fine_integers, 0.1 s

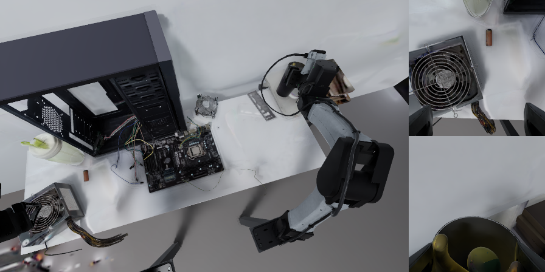R 511 -518 191, 82 -43 -38, -46 -89 -1, 65. L 299 435 251, 46 -1 -89, 0 -100 1, 74. Camera 149 -10 771, 35 -12 -93, -33 -95 0
51070,-51848,19112,23441,-5853,15707,6549,29939,43451,25062,30454,84,7414,7410

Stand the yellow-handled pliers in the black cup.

47847,-50134,23875,22973,-5723,16250,6618,29939,43423,25068,30439,81,7420,7416
